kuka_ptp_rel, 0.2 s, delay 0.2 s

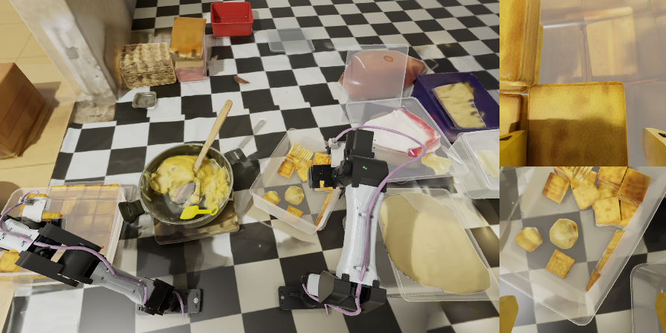R joints -13 78 98 -82 -6 -12, 282 -280 305, 47 -1 -88, 0 -100 2, 94. L joints 69 117 95 -45 28 66, 239 647 114, 56 15 -81, 2 -99 -17, 74. Camera -108 -17 967, 55 -3 -83, -3 -100 1

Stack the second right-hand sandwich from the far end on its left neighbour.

L: PTP_REL {A1 -0.05, A2 -0.05, A3 -0.17, A4 -0.48, A5 0.17, A6 -0.05}
L: GRIP(74.1)
